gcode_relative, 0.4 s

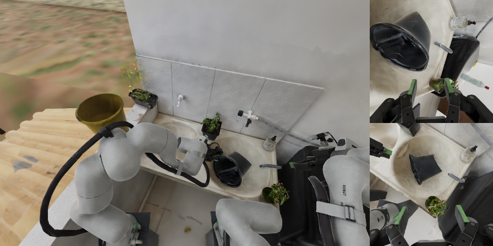R 191 -569 439, 44 13 -89, 28 -96 0, 91. L 361 -282 180, 7 -79 -61, 13 -60 79, 57. Camera -117 -41 1072, 66 -1 -75, -1 -100 0

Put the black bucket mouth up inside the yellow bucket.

T2 G91 G1 X-8.5 Y-33.2 Z-33.7 A0.1 B4.1 C5.6 S56.2
